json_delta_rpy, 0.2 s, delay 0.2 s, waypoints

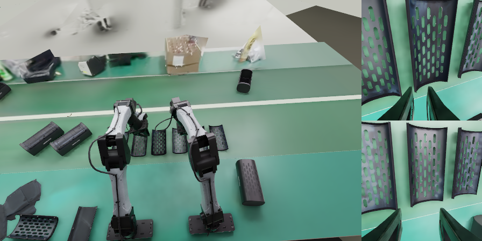R 423 -129 138, 17 -30 -94, -1 -95 30, 44. L 447 122 109, -2 -35 -94, -1 -94 35, 18. Camera -119 -62 896, 64 -2 -77, -6 -100 -3

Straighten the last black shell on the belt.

{"done": true}
